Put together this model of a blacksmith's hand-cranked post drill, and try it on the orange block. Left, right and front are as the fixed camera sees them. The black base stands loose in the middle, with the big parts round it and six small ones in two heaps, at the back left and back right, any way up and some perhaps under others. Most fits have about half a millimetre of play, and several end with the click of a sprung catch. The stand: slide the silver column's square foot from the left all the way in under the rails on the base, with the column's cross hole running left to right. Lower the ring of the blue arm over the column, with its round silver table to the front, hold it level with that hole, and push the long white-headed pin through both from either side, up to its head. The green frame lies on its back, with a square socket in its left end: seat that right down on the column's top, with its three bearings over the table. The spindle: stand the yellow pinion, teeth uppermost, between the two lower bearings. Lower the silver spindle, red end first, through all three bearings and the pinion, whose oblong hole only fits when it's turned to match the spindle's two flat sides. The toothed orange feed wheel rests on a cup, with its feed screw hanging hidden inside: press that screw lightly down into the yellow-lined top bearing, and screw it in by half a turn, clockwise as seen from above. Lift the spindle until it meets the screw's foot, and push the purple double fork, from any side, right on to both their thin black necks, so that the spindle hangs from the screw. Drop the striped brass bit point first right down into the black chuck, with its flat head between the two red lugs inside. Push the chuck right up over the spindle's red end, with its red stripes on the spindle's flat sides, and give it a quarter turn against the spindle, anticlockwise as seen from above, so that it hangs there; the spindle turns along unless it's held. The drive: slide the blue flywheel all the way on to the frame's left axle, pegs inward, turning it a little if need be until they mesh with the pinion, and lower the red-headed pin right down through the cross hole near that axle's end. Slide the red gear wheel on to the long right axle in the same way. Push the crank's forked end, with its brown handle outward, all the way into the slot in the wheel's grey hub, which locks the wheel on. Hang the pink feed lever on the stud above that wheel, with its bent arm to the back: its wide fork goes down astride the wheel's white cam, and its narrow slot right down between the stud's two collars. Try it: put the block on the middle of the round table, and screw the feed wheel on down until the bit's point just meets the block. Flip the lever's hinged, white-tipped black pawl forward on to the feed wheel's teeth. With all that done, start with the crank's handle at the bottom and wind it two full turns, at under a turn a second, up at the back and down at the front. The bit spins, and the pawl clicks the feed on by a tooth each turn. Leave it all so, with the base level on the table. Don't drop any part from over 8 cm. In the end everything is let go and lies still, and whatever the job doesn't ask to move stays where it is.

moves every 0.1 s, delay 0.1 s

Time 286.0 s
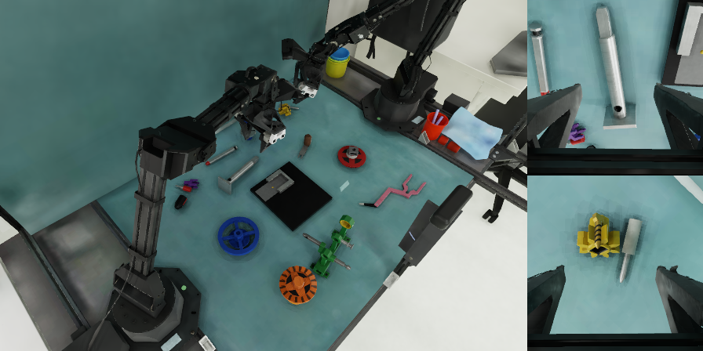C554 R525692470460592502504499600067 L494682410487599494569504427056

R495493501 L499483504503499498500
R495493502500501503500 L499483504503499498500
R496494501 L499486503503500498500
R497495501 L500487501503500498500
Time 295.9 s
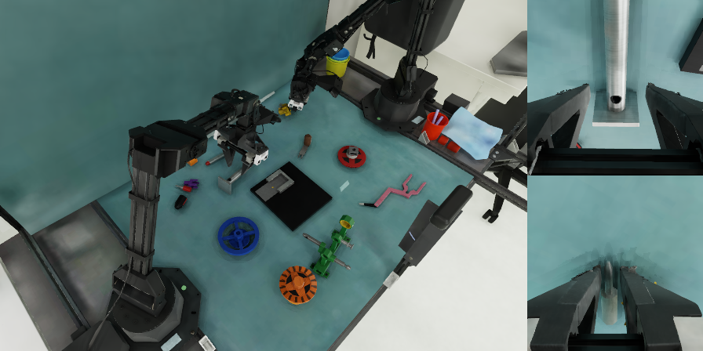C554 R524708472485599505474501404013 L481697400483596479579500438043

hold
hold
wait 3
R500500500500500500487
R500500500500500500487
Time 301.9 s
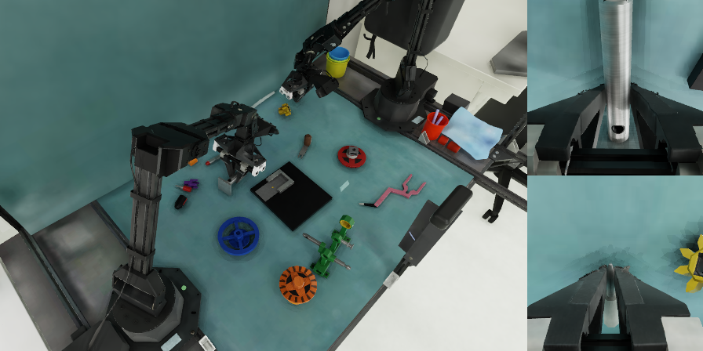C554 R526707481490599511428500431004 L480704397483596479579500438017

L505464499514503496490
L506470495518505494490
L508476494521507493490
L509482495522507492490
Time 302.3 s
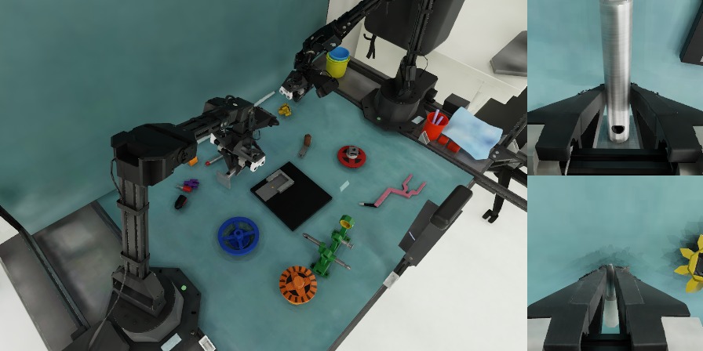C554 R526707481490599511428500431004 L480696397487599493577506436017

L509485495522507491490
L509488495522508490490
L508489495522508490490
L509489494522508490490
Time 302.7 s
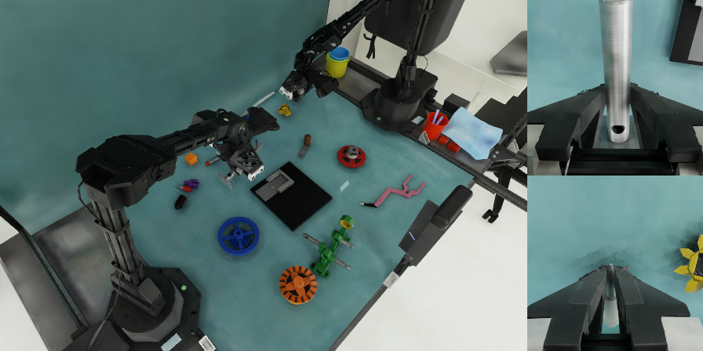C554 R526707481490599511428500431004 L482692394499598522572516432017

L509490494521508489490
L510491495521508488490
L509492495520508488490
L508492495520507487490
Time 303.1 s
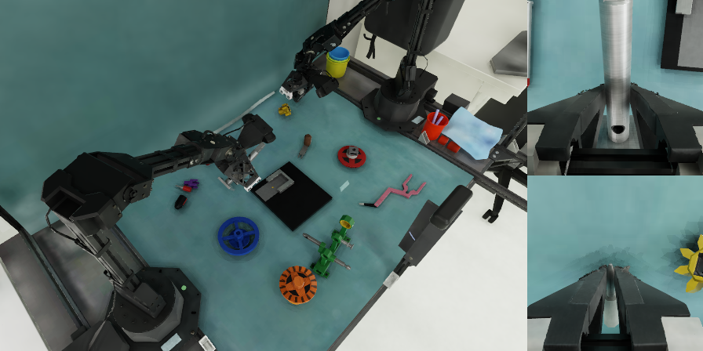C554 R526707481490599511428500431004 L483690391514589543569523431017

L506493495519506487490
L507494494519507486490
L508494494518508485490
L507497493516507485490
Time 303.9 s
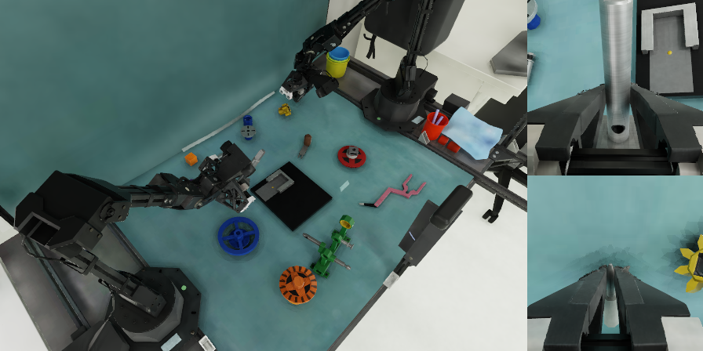C554 R526707481490599511428500431004 L488687385549555567567526430017

L508501492509505482490
L509502492507505481490
L510503491505505480490
L512501496505505480490
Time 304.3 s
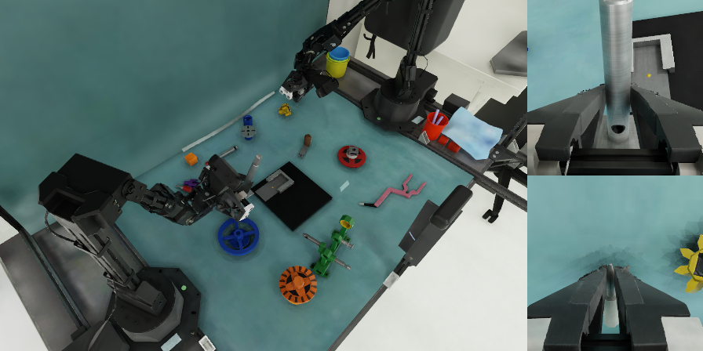C554 R526707481490599511428500431004 L491687382564536568567517428017

L513500500505504480490
R499501500 L516502502504504482490
R500502501 L516505504502503486490
R500503500 L516505505502503489490
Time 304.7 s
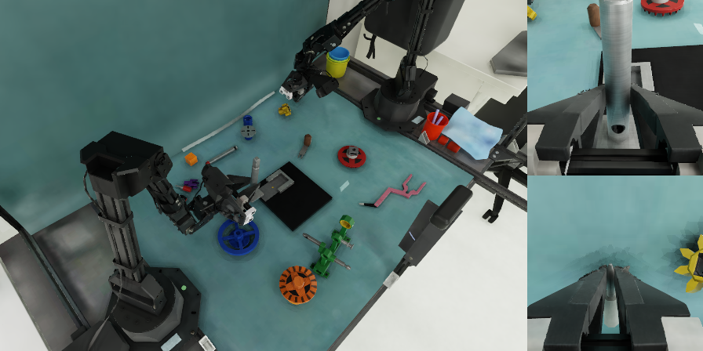C554 R526707481490599511428500431004 L495688382572519566567506426017

R500502500 L512503503501502493490
R500502500 L510503502501501496490
R500502500 L508505502
R500502500 L508506503
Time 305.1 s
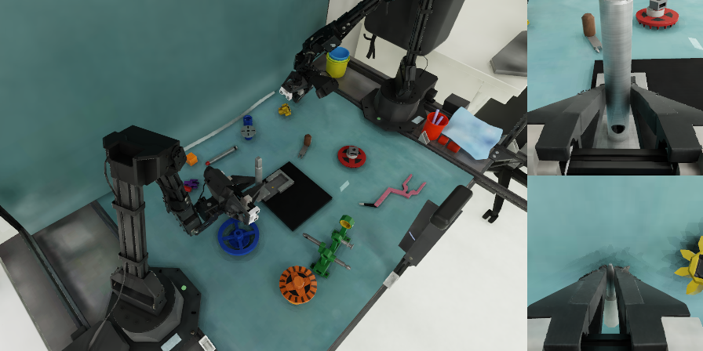C554 R526707481490599511428500430004 L498690384574515566566502425017

R500502500 L508506503500501500490
R501502500 L508505503
R501502500 L508506502
L506504501
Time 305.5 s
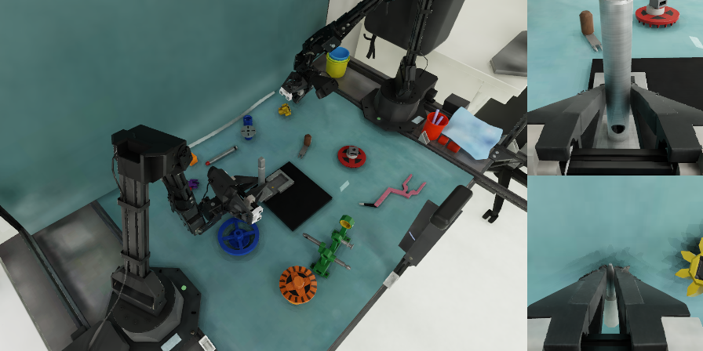C554 R526708481490599511428500430004 L500692385574515565566502425017

L504502500
L503500500
L503500500
L503500499
L503500499
L503500499
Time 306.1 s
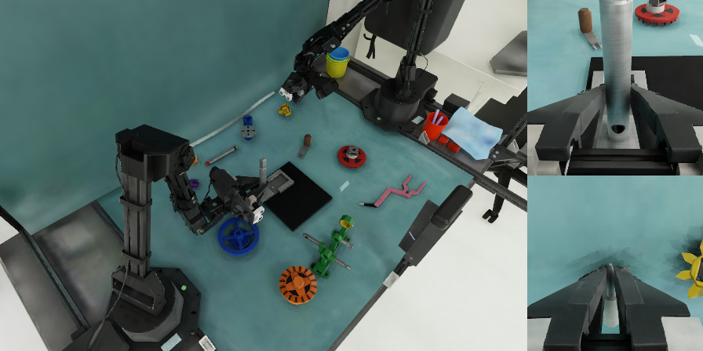C554 R526708481490599511428500431004 L501692385574515565566502425017

hold
hold
hold
hold
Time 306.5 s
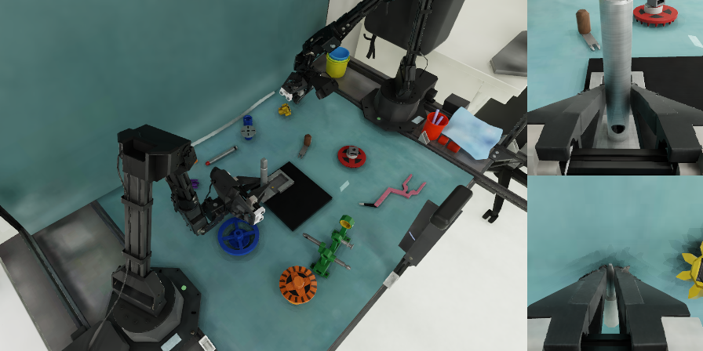C554 R526708481490599511428500431004 L501692385574515565566502425017

L502501502
L504502504
L504503503
L502502501
hold
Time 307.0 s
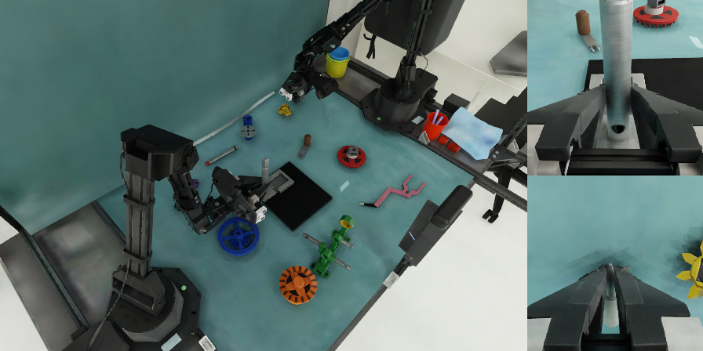C554 R526708481490599511428500431004 L502693386575514565566502425017

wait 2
L503502502499499500490
L504504503498499501490
L505504503
L505504503
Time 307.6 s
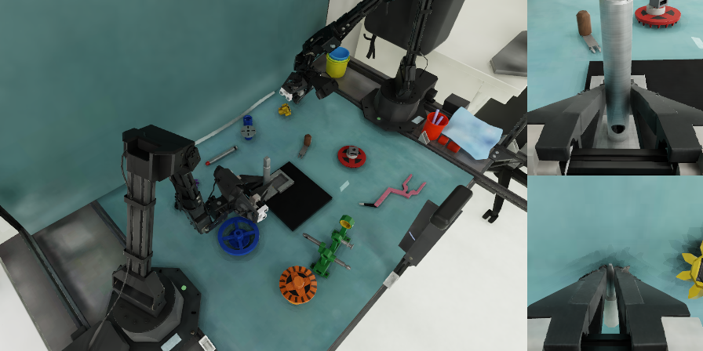C554 R526708481490599511428500431004 L503693387574515566566502425017

L506504504
L505503503
L505504503
L505503504
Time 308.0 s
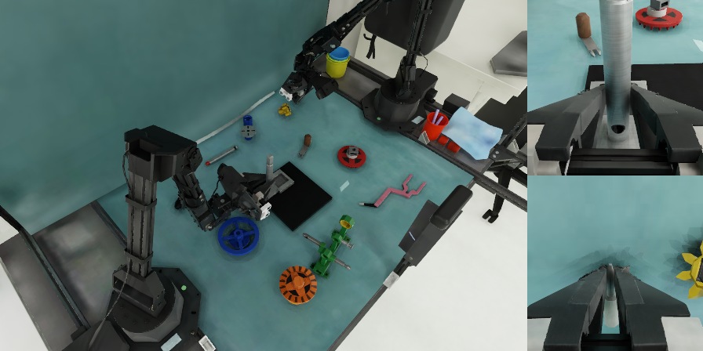C554 R526708481490599511428500431004 L505693389574515566566502425017

L500500500500500500490
L500500500
hold
hold
hold
L499500499
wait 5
L502500501499500499490
L505500502
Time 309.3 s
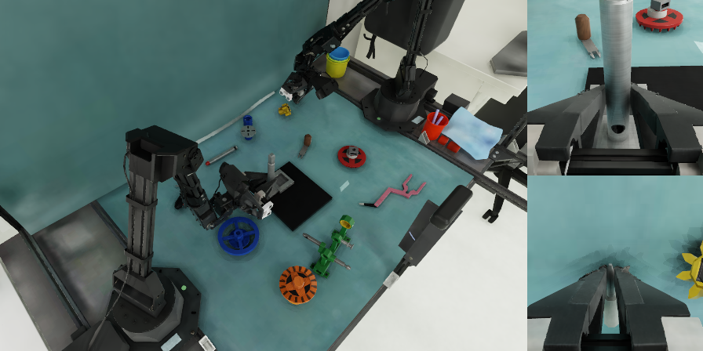C554 R526708481490599511428500431004 L506693389574515566566502425017

L508502502
L508501503
L509501504
L510501505
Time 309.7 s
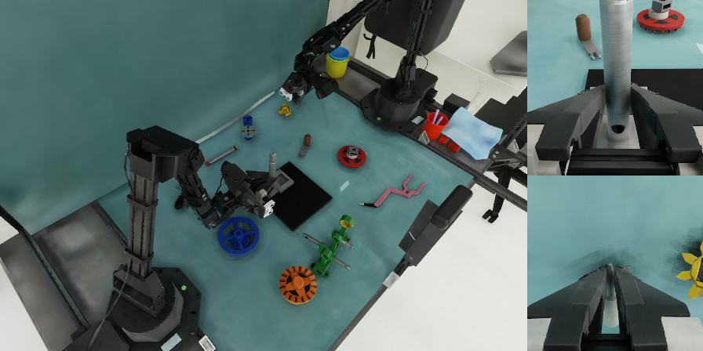C554 R526708481490599511428500431004 L507693391573515566567501426017

L509502504
L509501505
L510501505
L510501504
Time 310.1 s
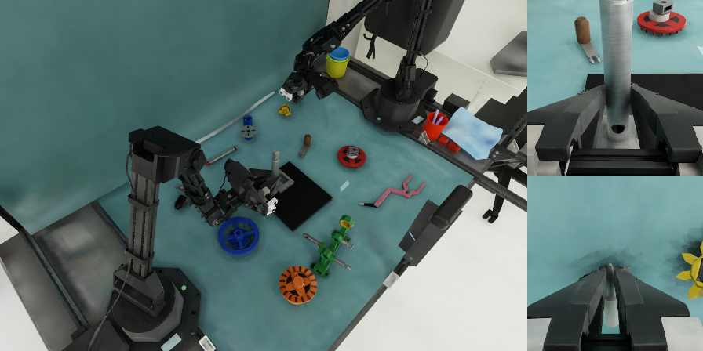C554 R526708481490599511428500431004 L509693392573515566567501426017

L509501504
L510501505
L510501505
L509501505
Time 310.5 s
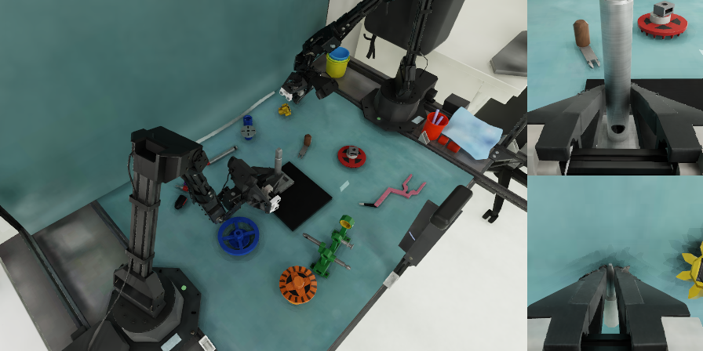C554 R526708481490599511428500431004 L511693394573515566567501426017

L510500505
L508500504
L504499503
L502499503
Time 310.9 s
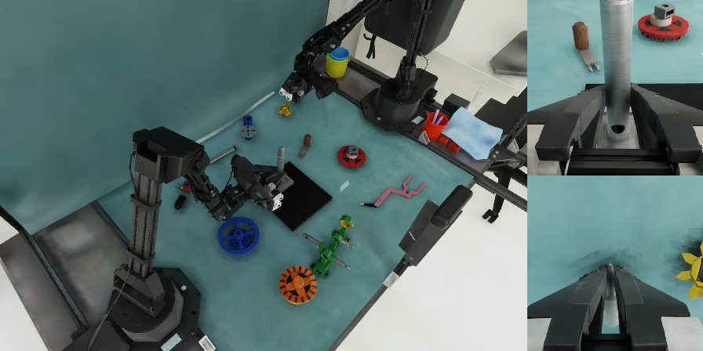C554 R526708481490599511428500431004 L512693395573515566567501426017

L502500503
L503499502
L503499503
L502500502
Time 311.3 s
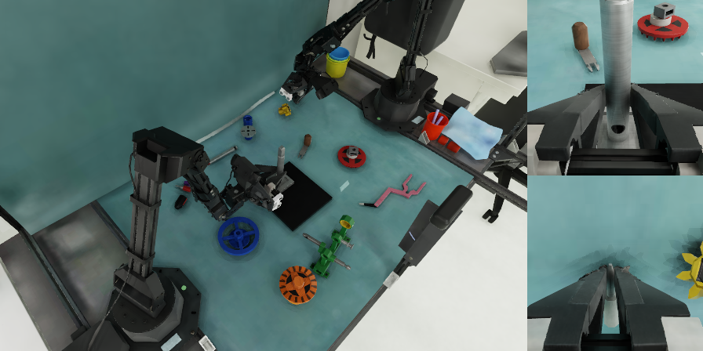C554 R526708481490599511428500431004 L512693395574516566566501425017

L502500503
L501500502
L502499502
hold
L502499502
L500500500
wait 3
R500500500500500500516 L500500501500500500516
R500500500500500500516 L500501500500500500516
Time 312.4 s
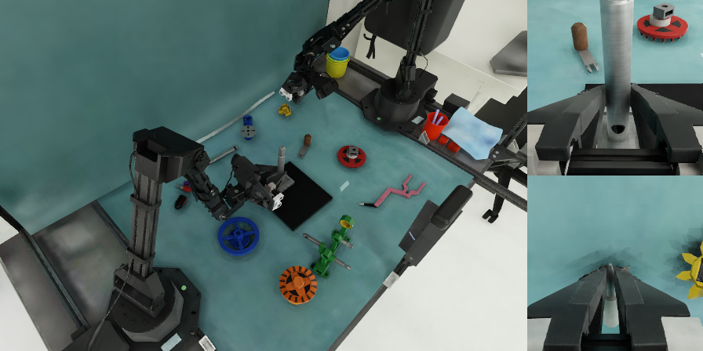C554 R526708481490599511428500431005 L512693395574515566566501425018

R500500500500500500512 L499501501500499500513
hold
L490497491
L481495481500500501500
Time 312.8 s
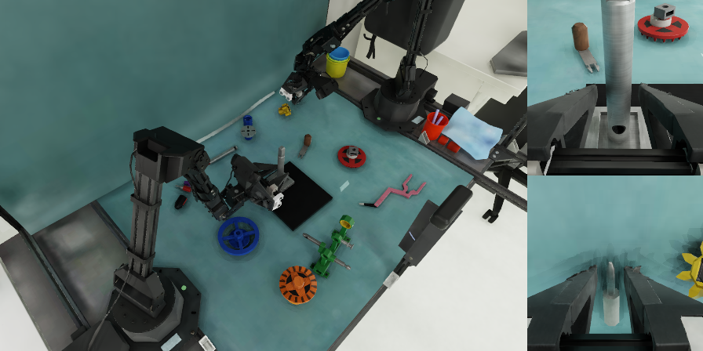C554 R526708481490599511428500431019 L512693395574515566566501425032

L473492479498499503500
L467489484496497504500
L470486502493493505535
L477484516490491507535
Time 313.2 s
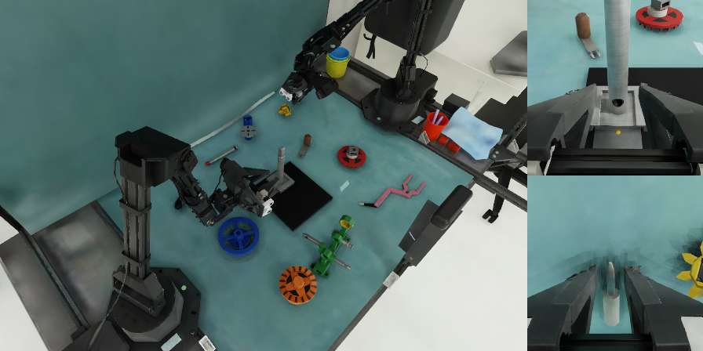C554 R526708481490599511428500431019 L503690390572521567568500427044

L482485523488490508522
L484486526488489508505
L488486525488489508500
L490487523488489507500
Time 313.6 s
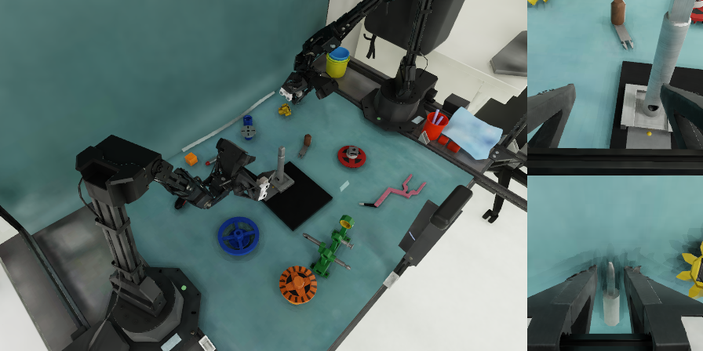C554 R526708481490599511428500431019 L499687398560539570577496436066

R496489500500500501500 L492486524488488507500
R491477501500500503500 L492487525488487507500
R490471502 L493489525487487506500
R489470503500500502500 L494491524486487506500
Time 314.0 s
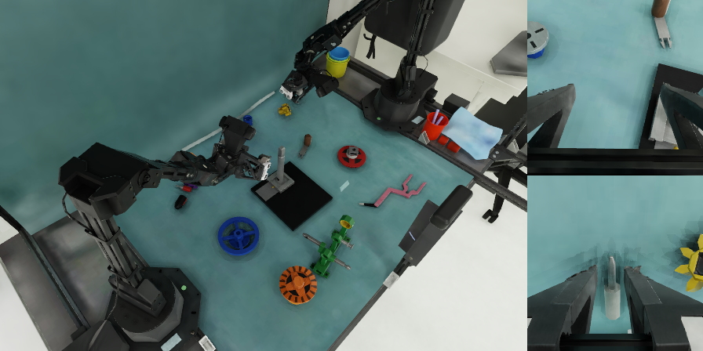C554 R526704481490599511428500431019 L495685407545555570586493450066

R490473505499500499500 L494491524487487506500
R489472507498501499500 L494491524488487507500
R488476511496501496518 L495494523488487506500
R485479514494501494518 L495495523488486506500
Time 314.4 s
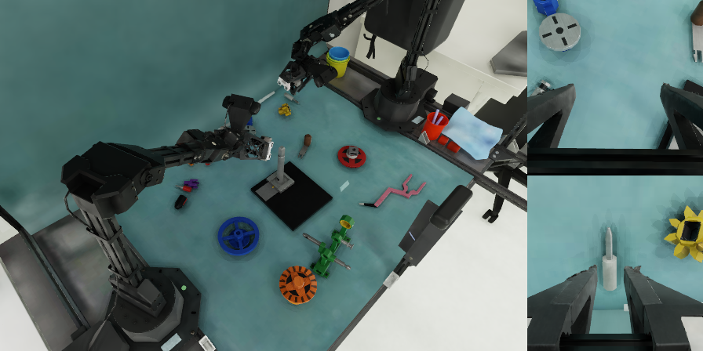C554 R524698482493599509428501431023 L493683414531568567593493464066

R484483516492501493510 L495496524488485506500
R484486516492501493500 L495496525488484506500
R484490514492500494500 L492500528488483506500
R485494513491500495500 L489502531488482505500
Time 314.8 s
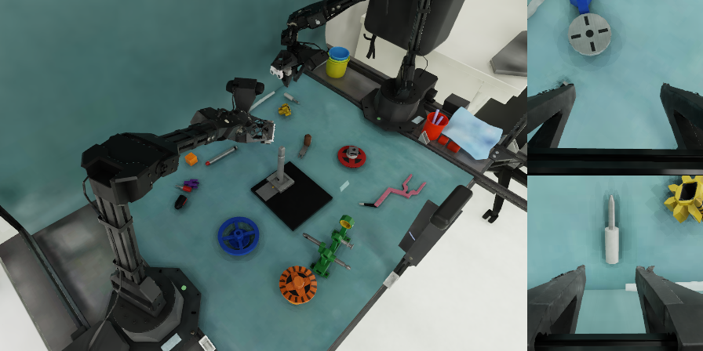C554 R520693488503600499428502430036 L490684424511581558599496487066

R488499509493500497500 L491508529491485504500
R491501507495501499500 L491510525494488503500
R493501504497500500500 L491509522496491502500
R493500503 L492506518498493502500
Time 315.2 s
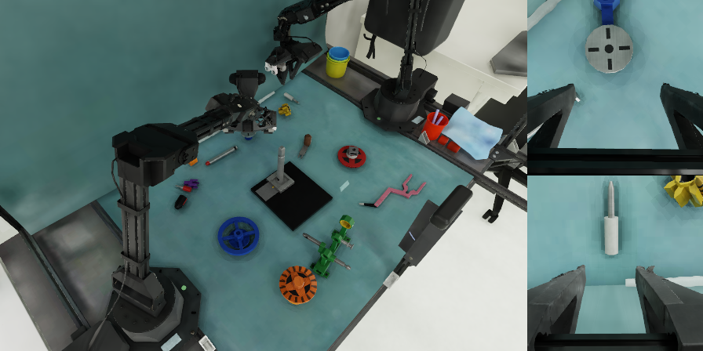C554 R518694490508599493428500430036 L489689432500586550600499502066

R496502503499500500500 L493505513499496501500
R497503502 L494503511
R497503502 L495502509
R498504502499500500500 L496501509
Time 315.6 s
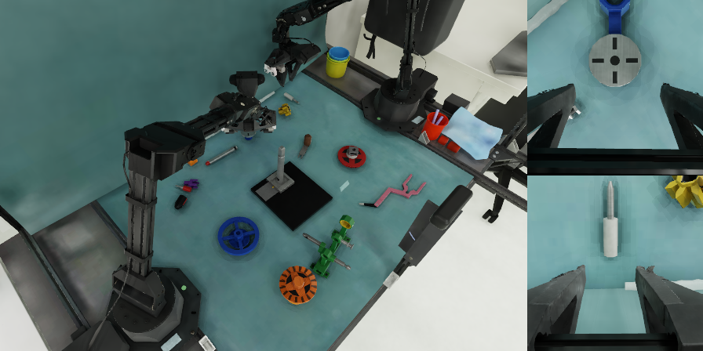C554 R517695490508599492429500430036 L488693435498587548600500505066

R500505501 L496500509
R501505501 L496500508
R501505501 L495500508
R501503501 L495496507
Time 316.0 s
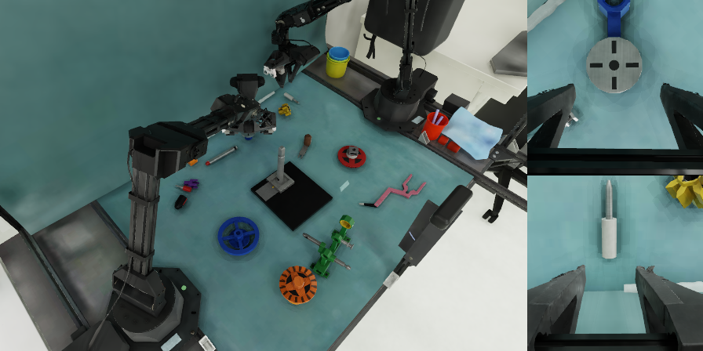C554 R517697490508599492429500430036 L488696436498588548600500504066

L495494506
L496492505
L495492505
L496492505
L496492505
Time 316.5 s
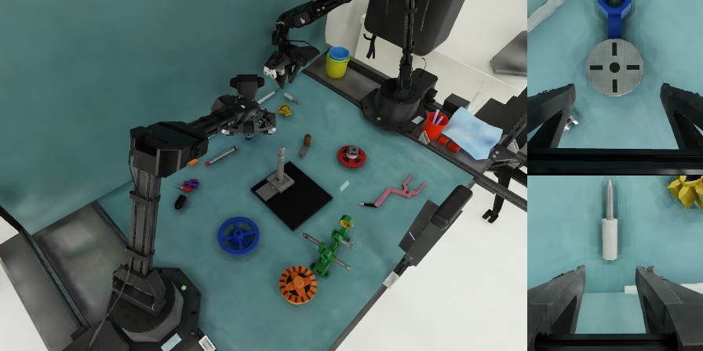C554 R517698490508599491429500430036 L488696436498587548600500505066

L496493504
L497495502
L499495502
L500496501
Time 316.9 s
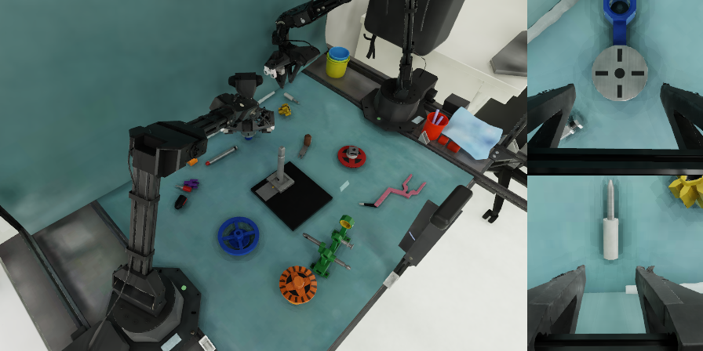C554 R518698490508599491429500430036 L487695437497587549600500505066

L501498499
L500498500
L500497501
L501497500
L500498500
L500498500
L501497500
L501498500
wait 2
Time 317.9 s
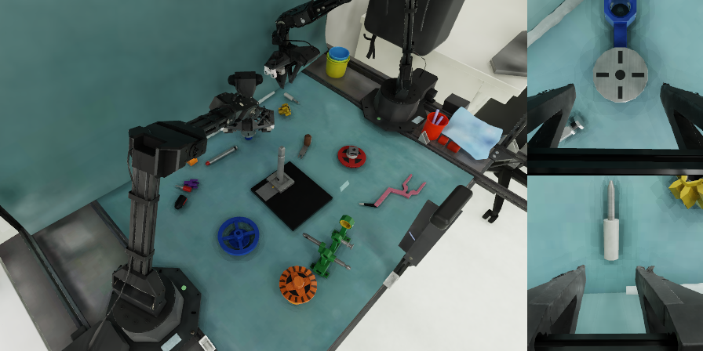C554 R518698490508599491429500430036 L487695437497587549600500505066

hold
R499503499
R498505498
R497506497501499501500
R498508496
R500509496
R500508496
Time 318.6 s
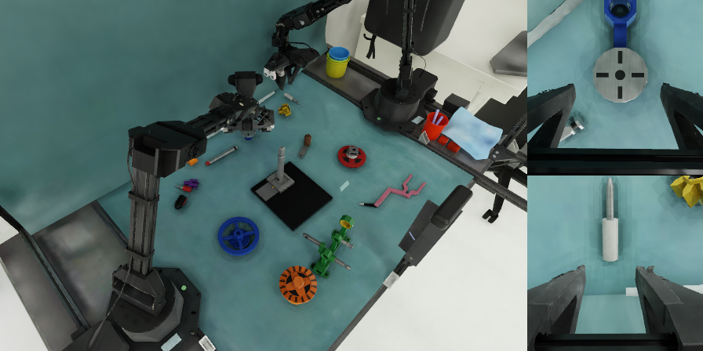C554 R517700490508599491429499430036 L487695437497587550600500505066

R500508495
R500508495
R500507495
R500508496
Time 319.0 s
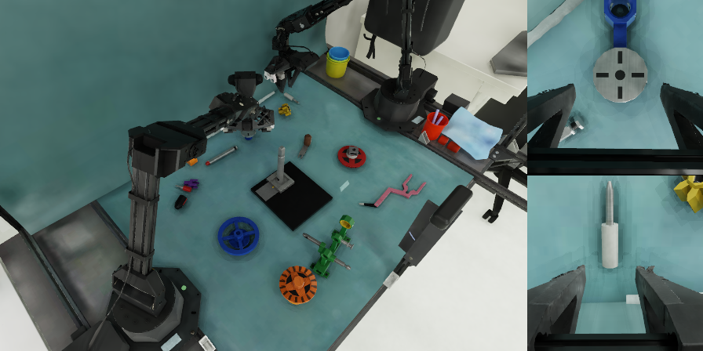C554 R518703490508599492429500430036 L487695437497587550600500505066

R500509495
R500508495
R500508494
R501508495
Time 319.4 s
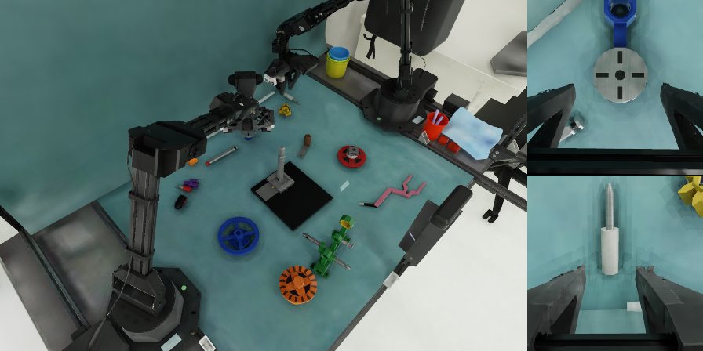C554 R518705490508599492429500430036 L487695437497587550600500505066

R501508495
R500508495500499499500
R500508496
R501506497
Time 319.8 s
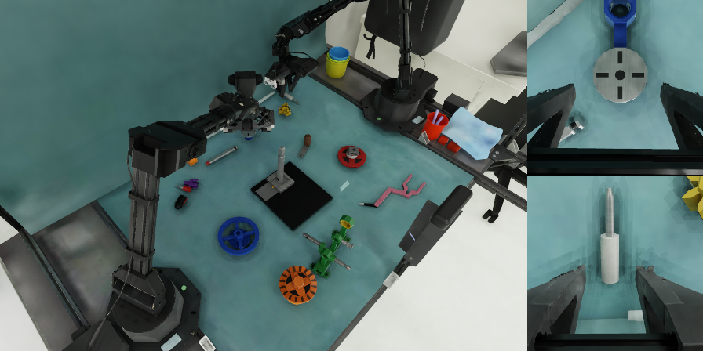C554 R518708489508599492429500430036 L487695437497587550600500505066

R502504499500500499500
R502502499
hold
R501501498
R500500500
R500500500500500500500
R499499500
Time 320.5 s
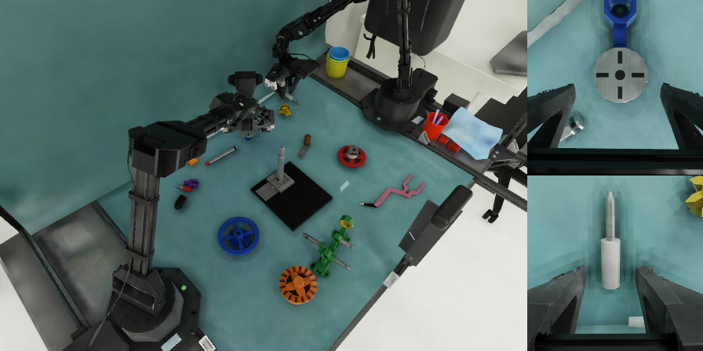C554 R518709489509599491429500430036 L487695437497587550600500505066

R499499500
R499499500500500501464
R499498500500500501464
R499499500500500500478
